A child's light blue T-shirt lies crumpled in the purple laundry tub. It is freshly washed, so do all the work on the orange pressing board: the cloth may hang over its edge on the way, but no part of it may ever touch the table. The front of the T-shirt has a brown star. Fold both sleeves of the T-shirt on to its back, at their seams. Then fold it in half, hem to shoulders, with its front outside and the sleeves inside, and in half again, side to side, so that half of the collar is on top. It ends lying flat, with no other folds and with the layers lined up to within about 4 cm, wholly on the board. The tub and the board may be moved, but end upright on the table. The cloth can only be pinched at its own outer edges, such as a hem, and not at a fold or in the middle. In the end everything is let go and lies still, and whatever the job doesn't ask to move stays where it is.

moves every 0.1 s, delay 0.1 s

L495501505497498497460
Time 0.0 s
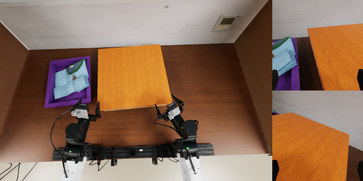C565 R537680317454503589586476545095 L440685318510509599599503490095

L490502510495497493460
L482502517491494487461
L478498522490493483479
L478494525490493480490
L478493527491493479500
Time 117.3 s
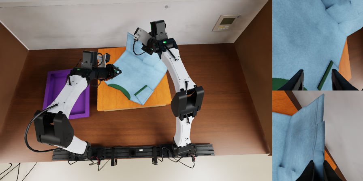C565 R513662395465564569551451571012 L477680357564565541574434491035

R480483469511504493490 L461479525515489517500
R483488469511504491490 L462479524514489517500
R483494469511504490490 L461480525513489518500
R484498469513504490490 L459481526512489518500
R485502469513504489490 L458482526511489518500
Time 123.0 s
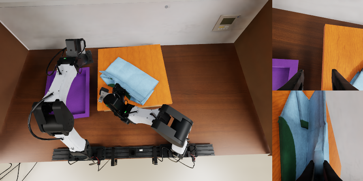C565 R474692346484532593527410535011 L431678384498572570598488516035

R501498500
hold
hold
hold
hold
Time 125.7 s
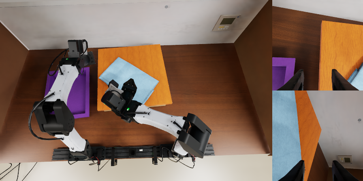C565 R498671339518532593533409525034 L435681383499573568598488513035

R547491514501510503500 L548495479502512500500
R534490510502507503500 L536492483503509500500
R534491508501507502500 L535492483503509499500
R536492510500508502500 L537495481502510500500
R545492513500510502500 L546496478502512500500
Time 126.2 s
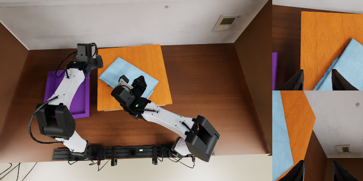C565 R512670344529531590536409519034 L448682378507573568599488503035

R533493508500507502500 L536495483502510500500
R532494507500507501500 L535495482503509499500
R535494509500508501500 L536496481503510500500
R545493511500510502500 L545497477502512500500
R533492508500507502500 L534496481502509500500
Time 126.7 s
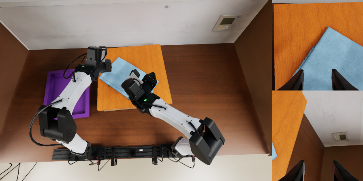C565 R528669348542531585538409514034 L463683373516573567599488490035

R531492508501507502500 L533496482502509500500
R534493509501508502500 L535497480502510499500
R543493511500510502500 L544497477502512499500
R531493507500506502500 L533496480502509499500
R531493507501506502500 L532496481502509499500
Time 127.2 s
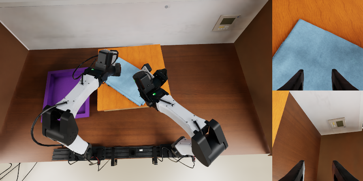C565 R542667352553531579539409509034 L477684368524573564597488478035

R534492509501507503500 L534497480503509499500
R543493511500509502500 L543498477502512499500
R530493507501506502500 L532499479502509500500
R529491508501505502500 L531500481502508500500
R533491510501506502500 L534502480501509500500
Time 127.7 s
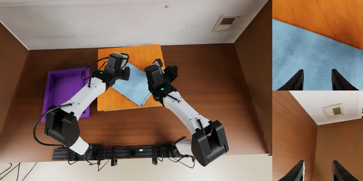C565 R554667354561531573540409505034 L488684363531572562594487469035

R542490513501508502500 L542504477501511500500
R528491510501505502500 L531504482500508500500
R526490512501505502500 L530506483500507500500
R530490516502505502500 L534508483500508500500
R540489518502508502500 L543508480500510501500
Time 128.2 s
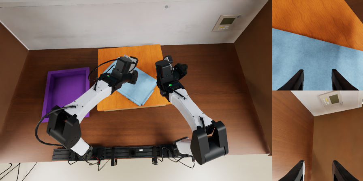C565 R568666357568531566541409501034 L501684358538571560590487458035

R528490513501505502500 L532506484500507501500
R527490514501504502500 L532502487501507500500
R531489516502505502500 L535499487501507499500
R540489518502507501500 L543500484501509499500
R528490514502504501500 L533501486501506500500
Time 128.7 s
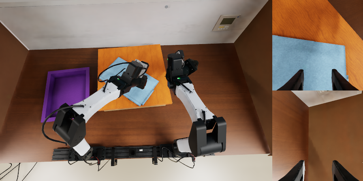C565 R582665361575532558541409496034 L514687352544572554585487448035

R522491512502503501500 L530506489501505500500
R519490511502502502500 L529508491501504499500
R521490512503503502500 L531510492501504499500
R519490510503502502500 L528510491501503500500
R513492509 L520505494
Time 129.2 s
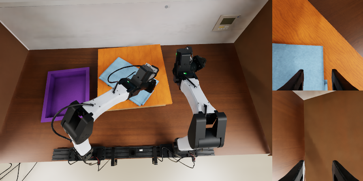C565 R592664364579532552541409494034 L526691348548572550580487442035

R507491507 L513505497
R504491507 L508506500
R503491506 L506509500
R503491506 L505512498
R504491506 L504515497
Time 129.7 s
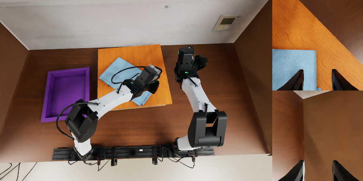C565 R594664364579532552541409493034 L530693348549571551580487441035

R503494504 L503516496
R502497503 L502518496
L501518495
L500517493
L499516492
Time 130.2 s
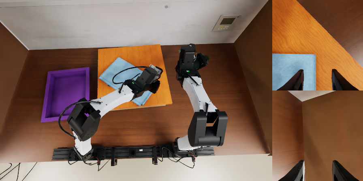C565 R594662366578532553542410492034 L531695350550570551579487441035

L499514493
L499513493
L499513493
L499513493
L500511493
L501506495
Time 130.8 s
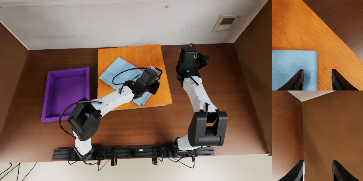C565 R594662366578532553542410491034 L530698348549571551580488441035

L501502497
hold
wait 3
L499502501
L499505502
L498506502
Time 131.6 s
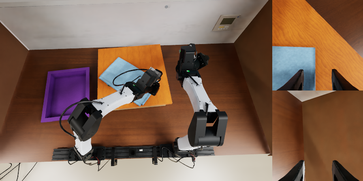C565 R594662366578532553542410491034 L531698348549571551580488441035

L498508502
L498510501
L498509501
L498509501
L498509502
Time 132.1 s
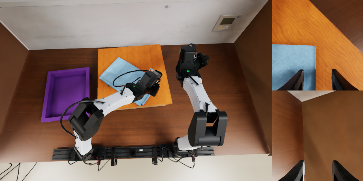C565 R594662366578532553542410491034 L530701348549571551580488441035

L498508502
L498509501
L497511501
L497512501
L496511500
